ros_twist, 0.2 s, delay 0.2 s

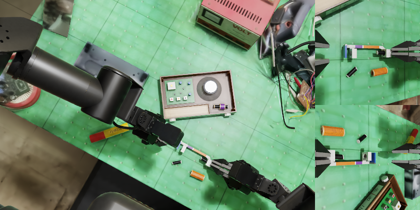R 272 -132 42, 0 71 -71, 100 0 0, 5. L 268 48 64, -1 -50 -86, -100 0 0, 18. Camera 202 35 1059, 14 8 -99, 48 -88 0

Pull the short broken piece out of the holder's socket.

right_twist: {linear: {x: 0.001, y: -0.001, z: 0.003}, angular: {x: 0.00, y: 0.00, z: 0.00}}
right_gripper: {position: 0.000}
left_twist: {linear: {x: 0.000, y: -0.012, z: 0.001}, angular: {x: 0.00, y: 0.00, z: 0.00}}
left_gripper: {position: 0.019}
